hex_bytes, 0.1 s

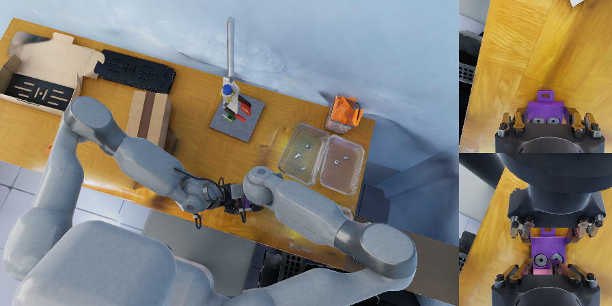R 78 1261 188, -2 100 -1, -14 1 99, 27. L 45 1270 196, 47 88 6, -13 0 99, 58. Camera 1282, 0 96 28, 100 0 0

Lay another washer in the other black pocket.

7F580479F8008008009EA800800800800800800D01
